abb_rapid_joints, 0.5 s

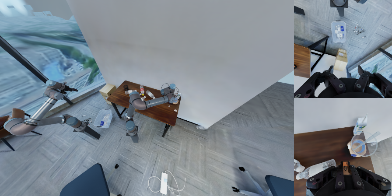R joints 25 -69 73 -104 -83 -215, 439 -961 133, 18 -10 -98, -48 -88 0, 18. L joints 72 -127 111 -101 -82 -16, 370 469 261, 48 0 -88, -2 100 -1, 87. Camera -422 -669 1125, 65 5 -76, 7 -100 0
T_ROB_R: MoveAbsJ [25.1,-69.4,73.0,-104.0,-82.7,-215.4], vmax, fine, tool0;
T_ROB_R: g_MoveTo 18.1;
T_ROB_L: MoveAbsJ [72.4,-126.6,110.9,-101.5,-81.8,-16.3], vmax, fine, tool0;
T_ROB_L: g_MoveTo 87.3;

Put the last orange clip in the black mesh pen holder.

T_ROB_R: MoveAbsJ [34.4,-67.2,69.7,-101.0,-87.0,-201.4], vmax, fine, tool0;
T_ROB_R: g_MoveTo 0.0;
T_ROB_L: g_MoveTo 87.4;
